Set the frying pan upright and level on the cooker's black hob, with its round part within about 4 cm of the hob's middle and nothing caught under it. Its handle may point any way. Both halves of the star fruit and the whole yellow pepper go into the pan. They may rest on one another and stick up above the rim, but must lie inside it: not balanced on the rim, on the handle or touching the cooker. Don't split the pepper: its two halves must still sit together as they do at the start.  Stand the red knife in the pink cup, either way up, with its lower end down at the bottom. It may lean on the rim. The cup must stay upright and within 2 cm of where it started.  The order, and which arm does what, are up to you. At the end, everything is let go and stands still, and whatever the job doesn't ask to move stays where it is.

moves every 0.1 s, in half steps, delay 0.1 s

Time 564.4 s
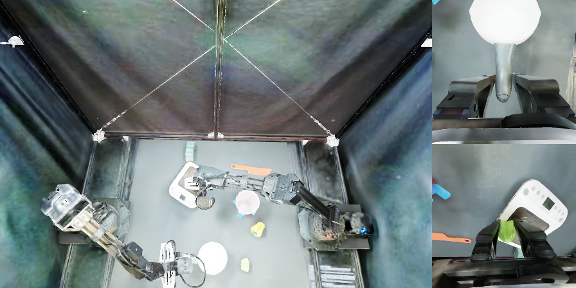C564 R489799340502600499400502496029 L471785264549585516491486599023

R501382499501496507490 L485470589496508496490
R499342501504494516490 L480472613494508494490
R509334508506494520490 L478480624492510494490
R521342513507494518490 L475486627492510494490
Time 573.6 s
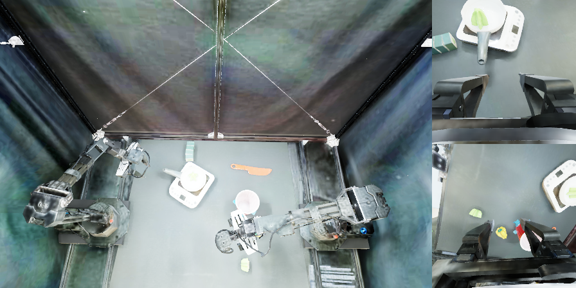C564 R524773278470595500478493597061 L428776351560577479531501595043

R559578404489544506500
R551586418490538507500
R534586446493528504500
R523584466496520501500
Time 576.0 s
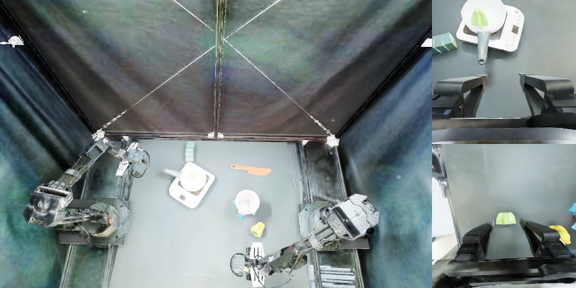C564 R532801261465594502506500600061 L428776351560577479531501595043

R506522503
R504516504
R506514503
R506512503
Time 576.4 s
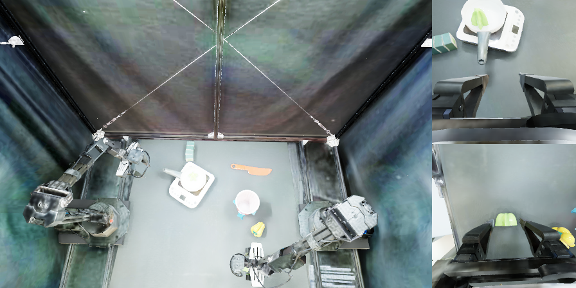C564 R532803261465594502506500600061 L428776351560577479531501595043

R504512501
R503512503
R504512501
R504512501
R504512501
R504512501
R504512501
R503510503
R503506500
R503504500
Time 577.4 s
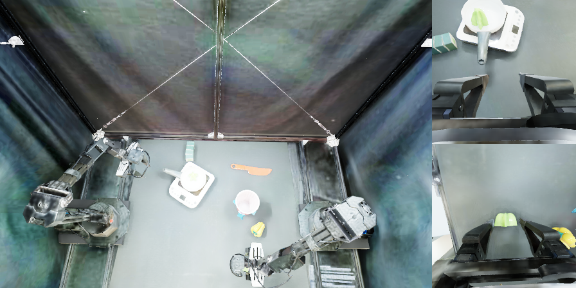C564 R532804261466594503505499600061 L428776351560577479531501595043

hold
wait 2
R501502501500500500460
R500500500500500500460
R500500500500500500460
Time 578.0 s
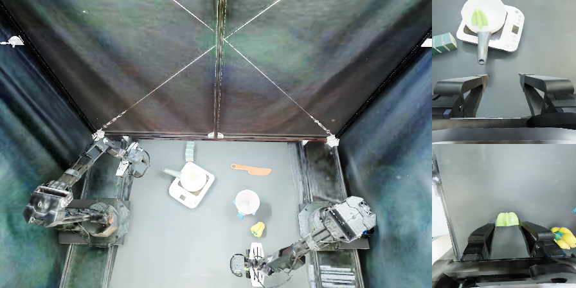C564 R532804261466594503505499600046 L428776351560577479531501595043

R500500500500500500460
R500500500500500500460
R500500500500500500460
R500468500
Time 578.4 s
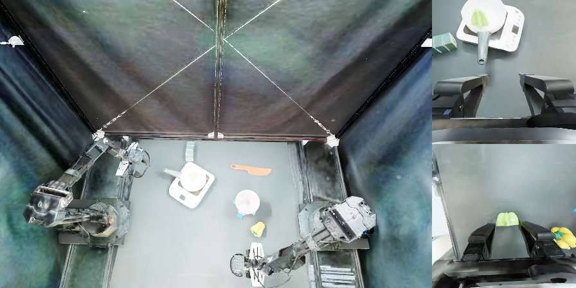C564 R532804261466594503505499600046 L428776351560577479531501595043

R500438500
R477402526499494504490
R455380548497490508490
R428392586494490511490
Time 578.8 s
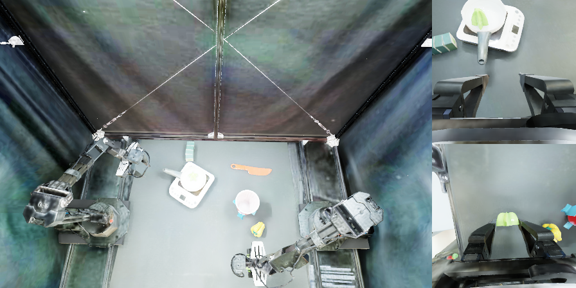C564 R531792264466594502498498600046 L428776351560577479531501595043

R415408610493492513490
R407428622494492514490
R404440625494490514490
R404450625493488516490
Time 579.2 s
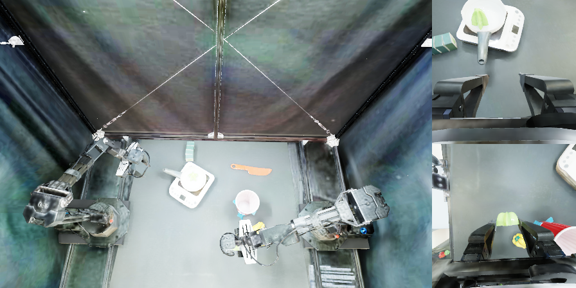C564 R517780283461592496488499599046 L428776351560577479531501595043

R404460627493488516490
R403466629493488516490
R403470629493488516490
R401474630493488516490
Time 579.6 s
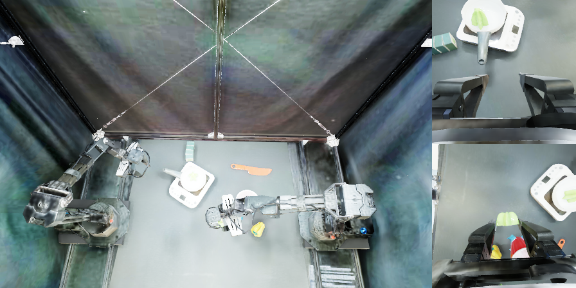C564 R501777304456589488476501597046 L428776351560577479531501595043

R401476630493488516490
R403478632494488514490
R406482629494488514490
R413488622496490516490
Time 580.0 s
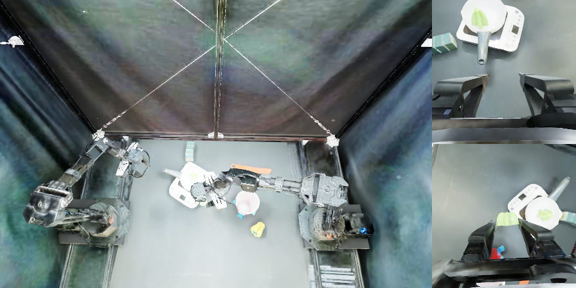C564 R483777328452585479465502593046 L428776351560577479531501595043

R418488616497490514490
R428496603499490513490
R434500595499492513490
R455518565499496510490
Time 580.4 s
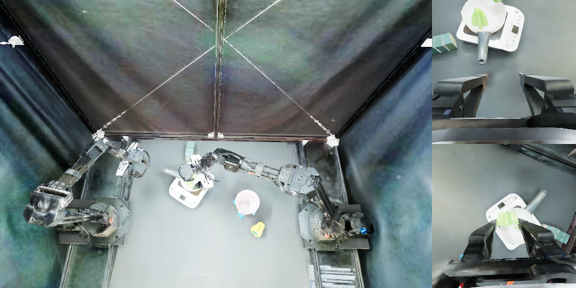C564 R472781343450583475459502591046 L428776351560577479531501595043

R475532540499498510490
R486532520500500508490
R490528513499502507490
R494518511500502506490
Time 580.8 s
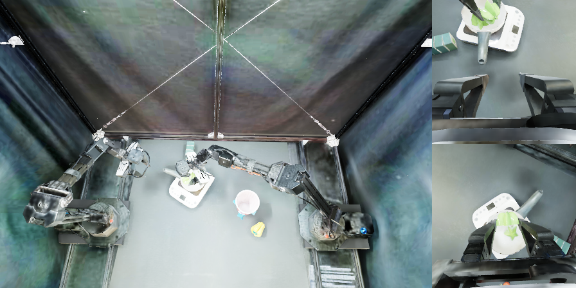C564 R469790346449582474457502590046 L428776351560577479531501595043

R499514510
R499500510
R497490508
R497484508
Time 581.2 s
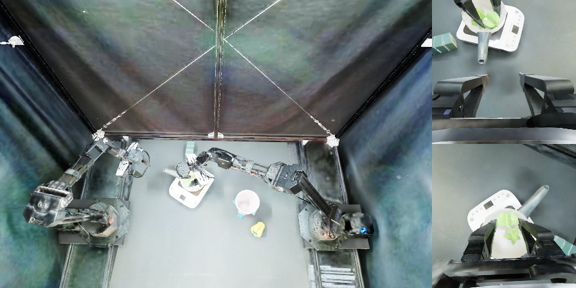C564 R469794347449582474457501590046 L428776351560577479531501595043

R499478510
R499478510
R497478508
R497478508
R497478508
R499478510
R497478508
R499480510
R499478510
R497478508
R497478508499502504514
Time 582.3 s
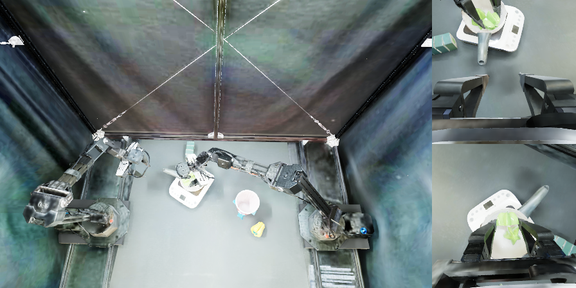C564 R469794347449582474457501590046 L428776351560577479531501595044

R497478508499502504509
R499478510499502504507
R497478508
R497478511499502504500
